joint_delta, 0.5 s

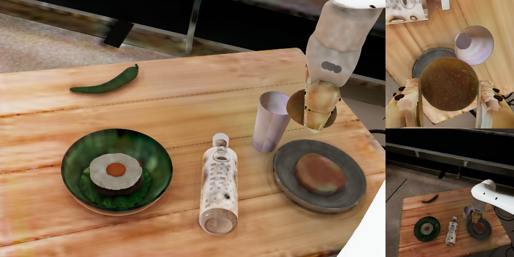R joints -28 45 58 84 -37 73 -33, 513 -208 153, 2 -2 -100, 93 -36 3, 93. Camera -110 220 704, 71 -24 -67, -20 -97 13

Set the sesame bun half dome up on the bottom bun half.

R433585507539426438605498
